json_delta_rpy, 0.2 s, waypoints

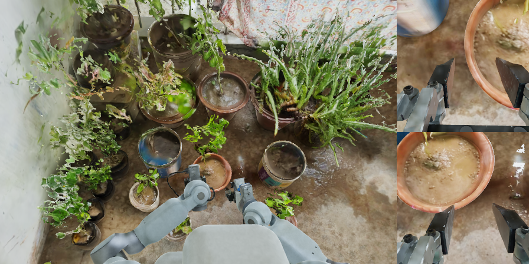R 401 -109 192, 59 18 -79, 24 -97 -5, 44. L 450 55 183, 48 3 -88, 13 -99 3, 45. Camera 33 55 1463, 45 -2 -89, -2 -100 1

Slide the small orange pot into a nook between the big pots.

{"right": {"position": {"x": 46.1, "y": -4.8, "z": -6.4}, "rotation": {"roll": -1.0, "pitch": 0.5, "yaw": -4.3}, "grip": 0.44}, "left": {"position": {"x": 1.2, "y": -1.1, "z": -1.0}, "grip": 0.43}}
